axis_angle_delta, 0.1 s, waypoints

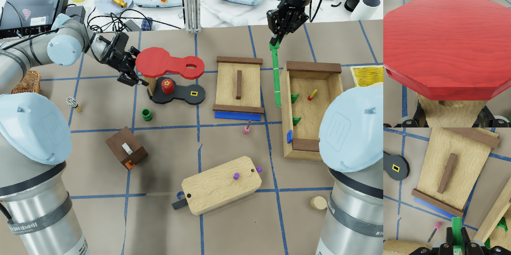R 710 -246 243, -28 22 -93, 22 -93 -29, 13. L 717 169 87, -17 -74 -65, -98 22 0, 64. Camera 174 -3 817, 41 3 -91, -3 -100 -4

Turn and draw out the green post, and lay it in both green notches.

right position: -1.8 -7.6 -6.6; rotation: -0.52 0.65 -0.55 21.7; gripper: 0.0
left position: 0.0 0.0 0.0; rotation: -0.78 -0.55 -0.31 0.5; gripper: 2.4
